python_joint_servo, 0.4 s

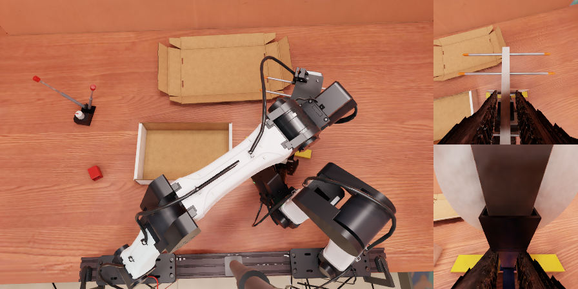R joints 41 107 18 58 54 26, 326 -150 63, 93 -26 -27, -27 -96 2, 20. L joints -57 122 122 -59 -24 -35, 343 -154 227, 59 -17 -79, -28 -96 0, 29. Camera 38 30 885, 33 0 -95, -3 -100 -1
right.servo_j([0.711, 1.867, 0.306, 1.004, 0.940, 0.452])
right.gripper.move(0.020)
left.servo_j([-0.996, 2.135, 2.126, -1.029, -0.415, -0.611])
left.gripper.move(0.029)

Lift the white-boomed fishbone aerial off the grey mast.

right.gripper.move(0.000)
left.servo_j([-1.005, 2.069, 2.019, -0.966, -0.428, -0.625])
left.gripper.move(0.028)
